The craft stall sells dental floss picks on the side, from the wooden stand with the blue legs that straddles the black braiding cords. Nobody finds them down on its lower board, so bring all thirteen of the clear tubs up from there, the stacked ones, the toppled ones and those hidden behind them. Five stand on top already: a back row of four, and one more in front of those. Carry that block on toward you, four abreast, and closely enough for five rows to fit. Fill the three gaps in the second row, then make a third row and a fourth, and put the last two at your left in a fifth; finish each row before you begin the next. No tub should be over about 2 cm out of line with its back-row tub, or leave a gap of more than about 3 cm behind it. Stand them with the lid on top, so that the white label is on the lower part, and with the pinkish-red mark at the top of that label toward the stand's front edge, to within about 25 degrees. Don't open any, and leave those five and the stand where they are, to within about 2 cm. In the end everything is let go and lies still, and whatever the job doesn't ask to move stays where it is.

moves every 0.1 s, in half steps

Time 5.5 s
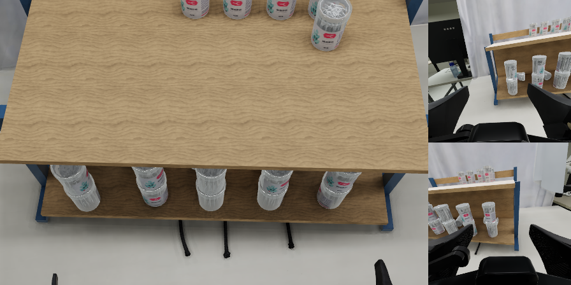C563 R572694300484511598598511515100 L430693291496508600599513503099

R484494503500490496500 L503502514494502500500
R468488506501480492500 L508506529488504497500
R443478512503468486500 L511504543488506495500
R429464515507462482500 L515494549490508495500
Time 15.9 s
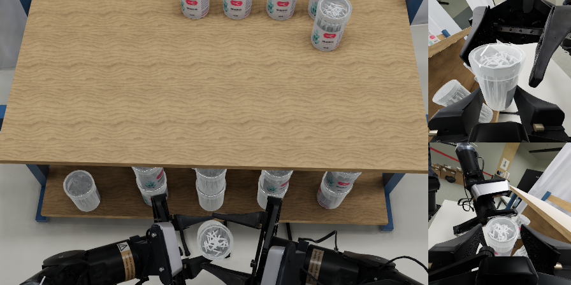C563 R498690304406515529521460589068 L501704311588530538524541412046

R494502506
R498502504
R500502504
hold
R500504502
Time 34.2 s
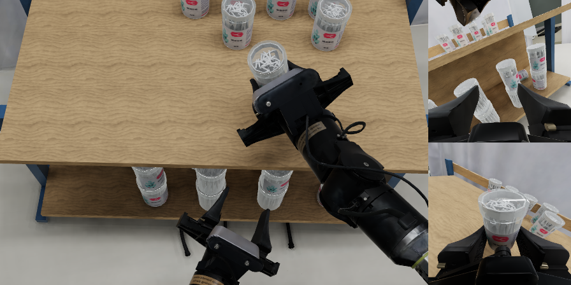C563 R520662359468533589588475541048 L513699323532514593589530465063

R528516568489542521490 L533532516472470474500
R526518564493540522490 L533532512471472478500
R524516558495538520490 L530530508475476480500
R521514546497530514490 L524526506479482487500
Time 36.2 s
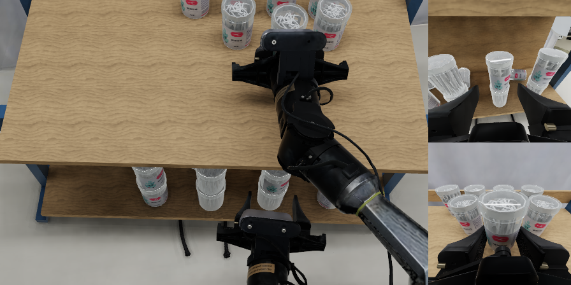C563 R526667377497534594600502502048 L523706327510534594600498490064

L502502498
hold
hold
hold
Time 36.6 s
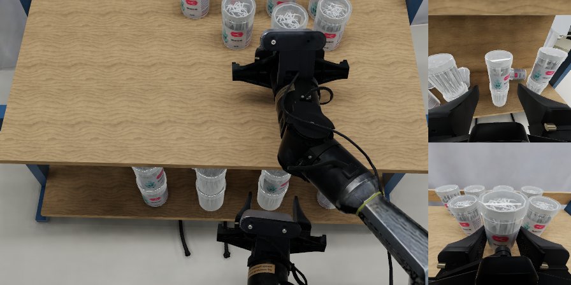C563 R526667377497533594600501502048 L524706327510534593599498490064

hold
hold
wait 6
R501504514 L503508516
R500508526500502500490 L506514530500500502500
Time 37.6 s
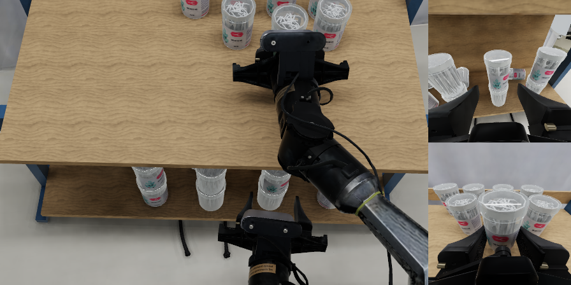C563 R526668378498534594600501502048 L524707327510535593599498490064

R501512542 L507522547
R499512550500504500490 L504522560
R499510546 L504516558
R497510538 L503512550
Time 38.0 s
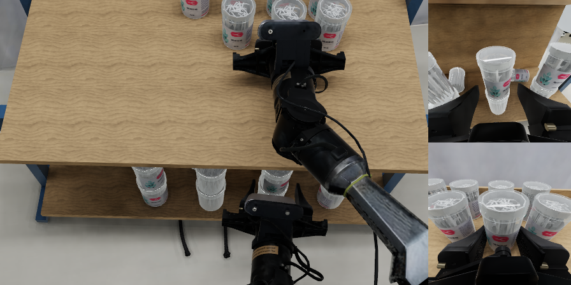C563 R527672385501535594600499499048 L526711335510536593600498490064

R496510526 L503506538
R495508520 L502504532
R493500512504498504490 L501500522
R491498507504496504490 L499498514
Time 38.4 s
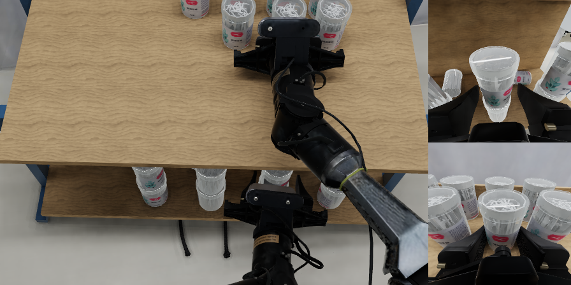C563 R528674388502535594600499498048 L526713339510536593599498490064

R492498505 L497496508
R492498503 L498496506
R494498502 L498496506
R494500502 L498498506
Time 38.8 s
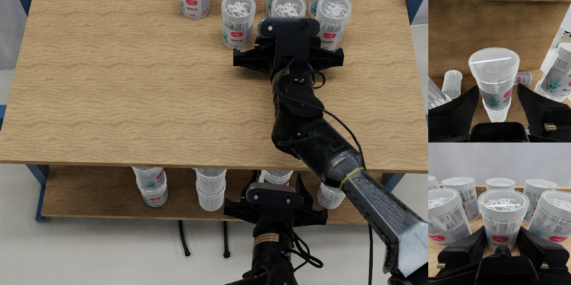C563 R527673388501534594600500499048 L526712340510535593599499490064

R496500502 L498498504502500502460
L498500502502500500460
R498500500500500500514 L498498500502500500460
R500498498500500500513 L498498500500500500460
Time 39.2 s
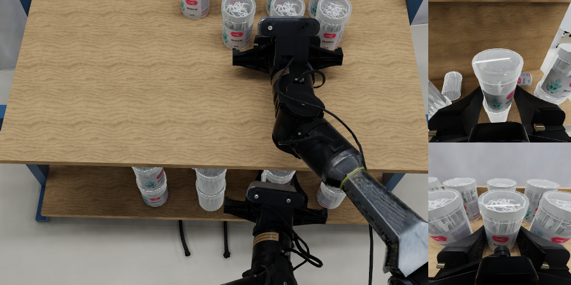C563 R527673388500534594600500500054 L526712340510534593599500489047

R501494488500500500511 L497490492500500500460
R499490480 L497482486500500500460
R499482462 L494476468
R499472448 L491470453
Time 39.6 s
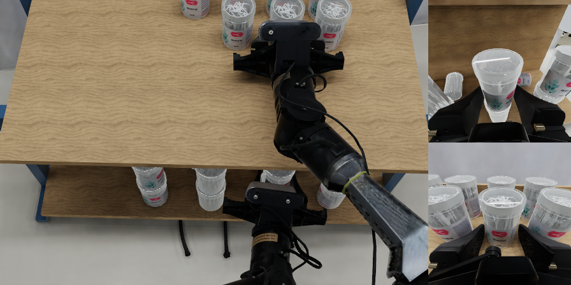C563 R527673385499535594600500501060 L526710338511534593599500488047

R500464434 L488466433
R505460424500500502500 L483464421500498500490
R511462421496496504500 L475458420502502500490
R515466419494490506500 L469454424504506498490
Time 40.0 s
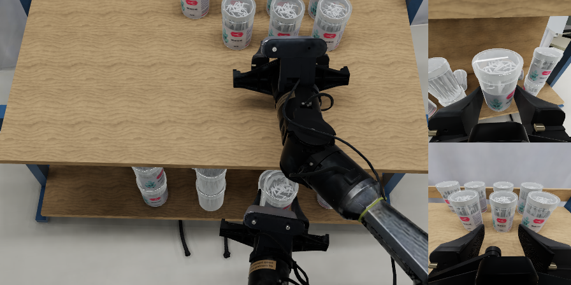C563 R526668375497534594600501503060 L525706328513535593599500486047

R518474417492484505500 L464442437506510498490
R518480417491480507500 L463430449508512497490
R512482417493474510500 L464418466510516497490
R511484419493472512500 L466414476510520497490
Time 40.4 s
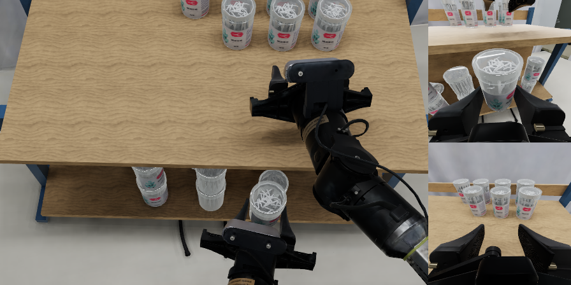C563 R530664360485539591599506514060 L519694319521531593598499478047

R511486419497470514500 L469416486508522497490
R509488418499470514500 L470418492508524497490
R506492416501472514507 L466418504508522499490
R502494416503472514507 L465420510508522499490
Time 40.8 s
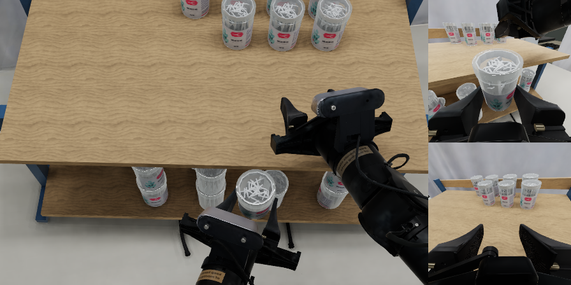C563 R532664347468539586595513529065 L514680318534526590594497466047

R494500417507472515500 L464428524508522499490
R489504419509474515500 L464434536506524498490
R483510421509476513500 L465450550504524502490
R479512422509476511500 L466462558502522504490
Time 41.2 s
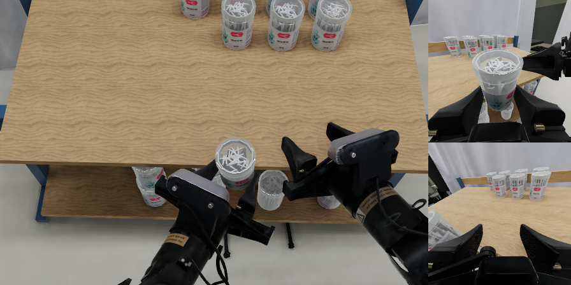C563 R532666335456535583590518540066 L508671325543524587590497456047

R473516424511476511500 L470470564500522504490
R471520428511478513500 L472472566498522502490
R468530436511480511500 L473476568496520504490
R466538444509484509500 L475484571494520504490
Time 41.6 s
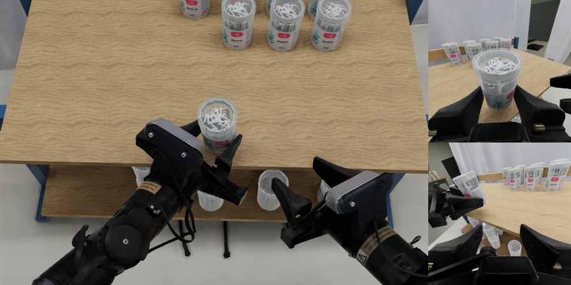C563 R527673322443529577582520554066 L502667338553527581584500446047

R465538460507488509500 L475492572492518503490
R475528478506498504500 L485494545496514502490
R475534488506504502500 L485494545496512500490
R468550500504508496500 L480492555494512500490
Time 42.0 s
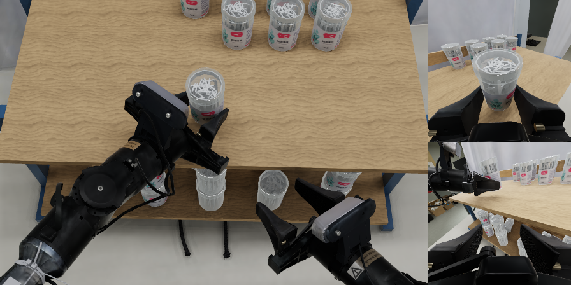C563 R521678317438525575579521558066 L497666349557531576580501440047

R463564508503512492500 L475492569494514500490
R463568518501516488500 L471494572494514500490
R462568524501518486500 L473496572496514500490
R462562526501522486500 L473496572498514500490
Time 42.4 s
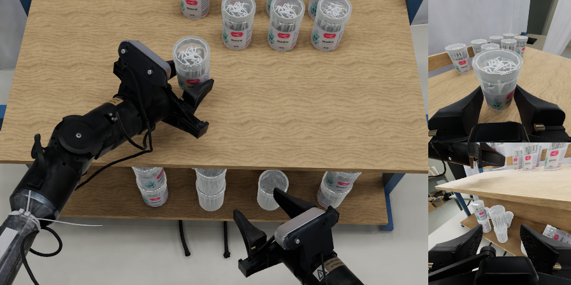C563 R514691319446530579584515552066 L492667362562534571575500434047

R460558527501524488500 L473498570500514500490
R458550529503524488500 L476498565500512500490
R462544526503522488500 L478496553500510500490
R471532520503518490500 L485494537500508498490
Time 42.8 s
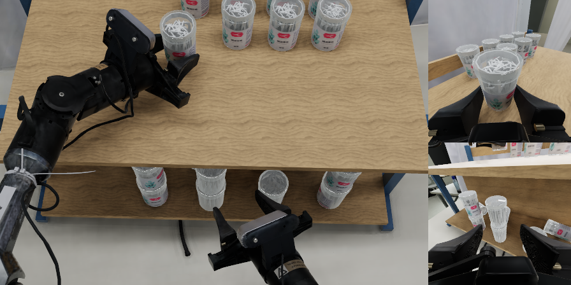C563 R508701323458533584590508542066 L487668374565535567572501430047

R477526516503516492500 L490492527500508498490
R481522515502514494500 L495492522500506496490
R481518513502512494500 L497492518500504496490
R483514509502510496500 L497492514
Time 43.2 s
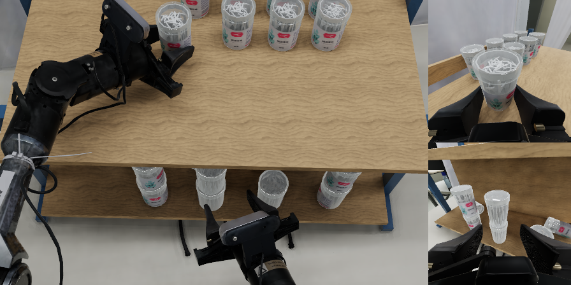C563 R505705326465534587593504536066 L485669378567535565569501428047

R485512507502508496500 L497490510
R488510505502508496500 L497490508
R490510505500508496500 L500490506500502496490
R490510505500506496500 L500490504
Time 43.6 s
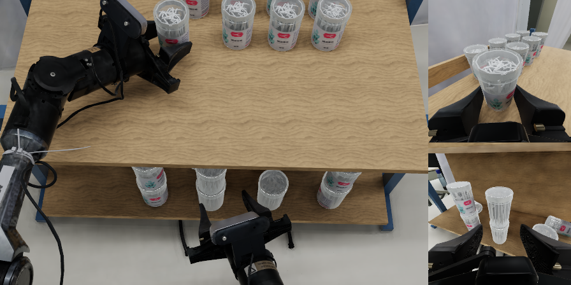C563 R503707326468534588594502533066 L485669379567535565569502428047

R490510505500506498500 L500490504
R492506503 L502490502
R494500502 L502490500
R496498500 L504490498
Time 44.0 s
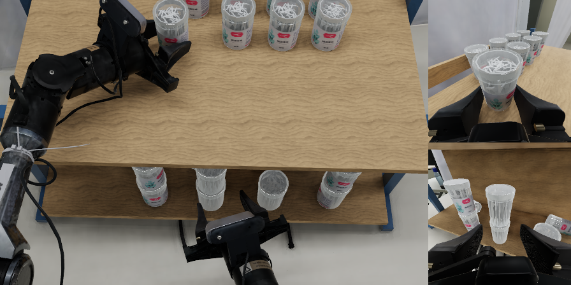C563 R502709327470535589595502531066 L484669380568535565568502427047

R496498500 L504488498
L504488498
R496498500 L504488498
L502490498
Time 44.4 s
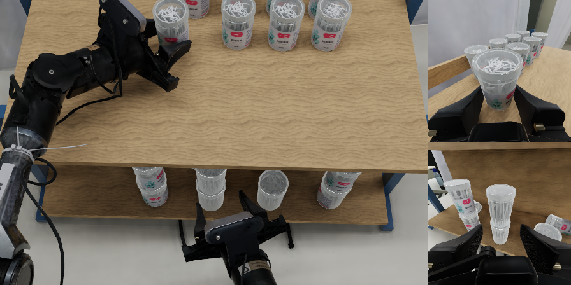C563 R502709327471535589595502531066 L484669380568535565568501427047

L502492498
L502494498
L502494498
L502496500
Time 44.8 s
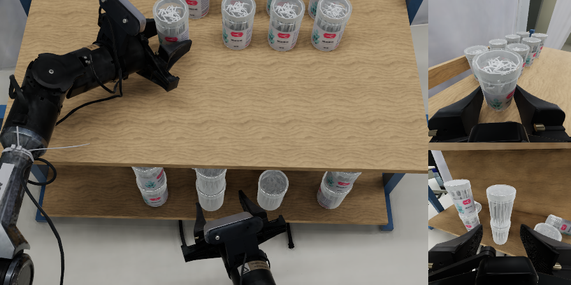C563 R502709327471534589595501530066 L485668380568535564568501427047

hold
hold
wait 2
R495504516 L507502509500502500490
R490508531502500498500 L517506517498504500490
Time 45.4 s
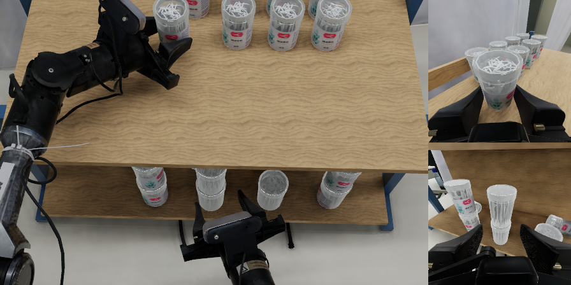C563 R501709328471534589595501530066 L485667381569533565568500427047

R485514547 L526516528498506500490
R480518555 L532528534496506504490
R481518549 L532534528496506506490
R481518541 L529534522498504506490
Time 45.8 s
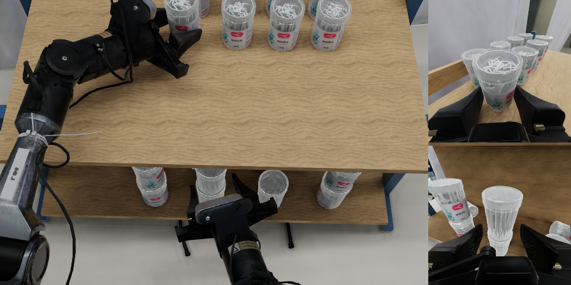C563 R499711336473533590596499529066 L488669386570534563567499426047

R486514531 L519532513
R488512523 L513528509
R493508514 L508520507
R494506506 L504512506
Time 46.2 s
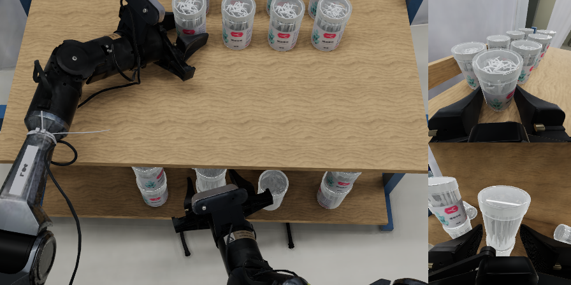C563 R497713340472533590595499530066 L491673387571535561566498425047

R496504502 L502508506
R496504500 L502506506
R498504500 L502506504
R498504500 L502504504
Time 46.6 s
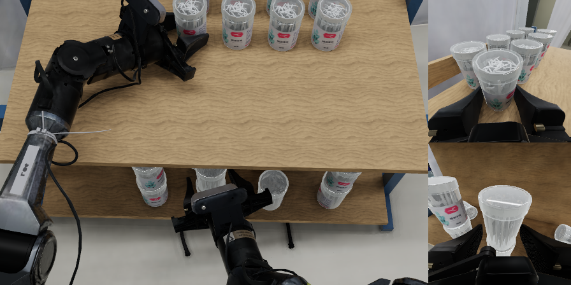C563 R497713340472533590595499530066 L491673387571535561566499425047

R498504500498498502460 L500504504
R498502502500498502460 L500504504
R500500500500500502460 L498504502500498500514
R502498498500500500460 L496502498498500500513
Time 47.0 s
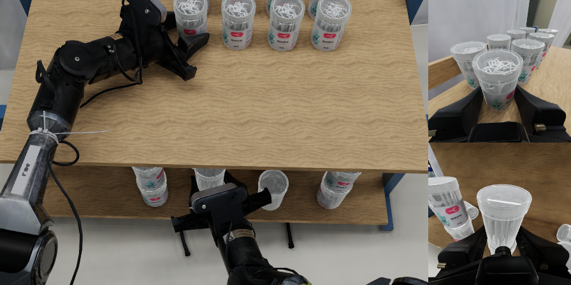C563 R497713340471534590595501531047 L491674388570535562566500425053

R505490492500500500460 L491496491498500500511
R507482486500500500460 L485492485
R512474469 L474486474
R517470455 L464478466
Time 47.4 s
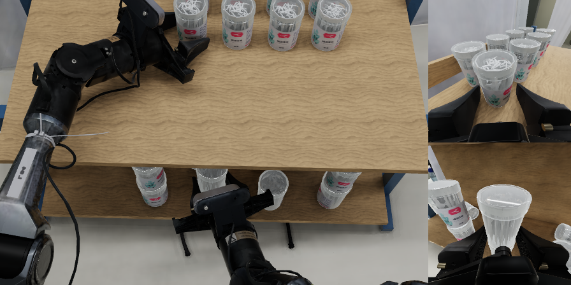C563 R497712339471534589595501531047 L490673386570536562566500425059

R522468437502498496490 L451470453500500502500
R529466430506494494490 L448466442
R534464438517486489490 L463468429503500508500
R533464450525478486490 L477472420505498514500
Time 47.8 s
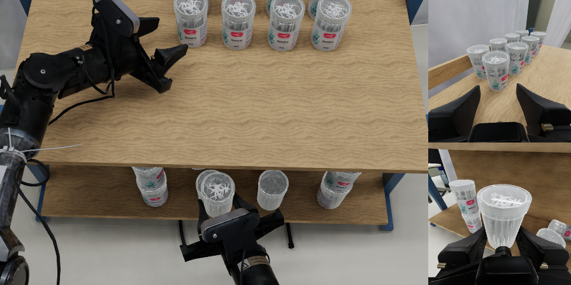C563 R501708327466533588593497537047 L482667377568537564568503426059

R528464464531474484490 L498480414509494521500
R520460471533470484490 L510488414514492527500
R517456479533468486490 L520494417518490529500
R517456483533468488490 L521498419518490529500
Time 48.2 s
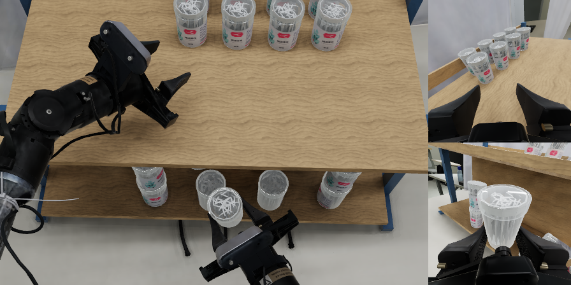C563 R504704322453525585583480552047 L484664362560540569568519430059

R517456487533470488490 L521500421520492527507
R517456485533470488490 L519500421522492526507
R517454485533470486490 L519502421526494524500
R515454485533468486490 L519504421529496522500
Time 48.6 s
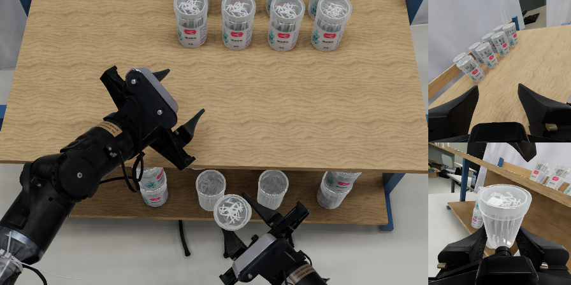C563 R507698321440517578570464561047 L489664348552539576566539435065

R513456483533468486490 L519506421531502518500
R513462479531468486490 L517506421533506516500
R512466477531468484490 L515508421535512514500
R512466477531470484490 L515510421539516515500
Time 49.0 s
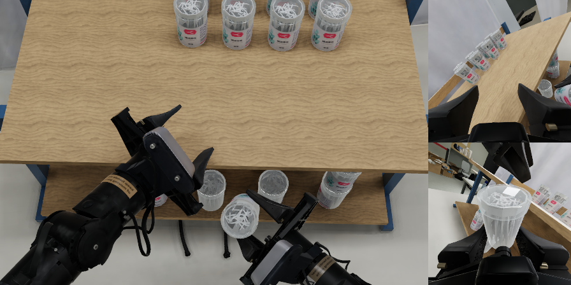C563 R509693319428510569555447565047 L492666334553530580558556441065

R510466475531470482490 L511510429537516513500
R507476480521480489490 L507506448528518508500
R507478480519480489490 L508506444528524506500
R507474480521478487490 L511510433530530506500
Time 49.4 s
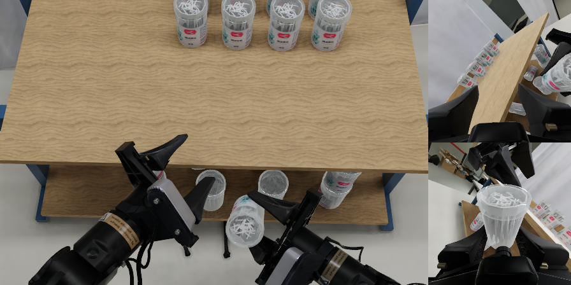C563 R510690317421508561543436564047 L494667326558520579550568446065

R507468478527474484490 L511516423532536508500
R500466476529470482490 L507516422532538508500
R493462478531470482490 L505514424530538508500
R485460479529470482490 L503514424527540510500
